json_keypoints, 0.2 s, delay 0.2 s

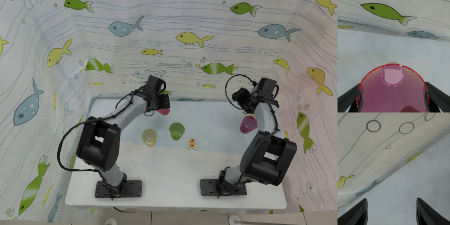R 380 -331 164, 66 9 -75, -45 -75 -49, 58. L 377 48 125, 45 -26 -86, 1 -95 30, 75. Camera -108 27 891, 50 -2 -87, -2 -100 2
{"right": {"points": [301.1, -340.9, 253.9, 397.9, -301.3, 183.4, 362.6, -359.7, 145.4]}, "left": {"points": [323.1, 79.4, 228.0, 377.3, 2.3, 139.7, 375.9, 93.2, 111.0]}}

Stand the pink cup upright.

{"right": {"points": [354.8, -436.1, 233.0, 397.2, -420.0, 117.3, 369.3, -477.7, 116.9]}, "left": {"points": [326.4, 52.9, 207.0, 363.8, 1.6, 95.6, 374.1, 91.6, 94.4]}}
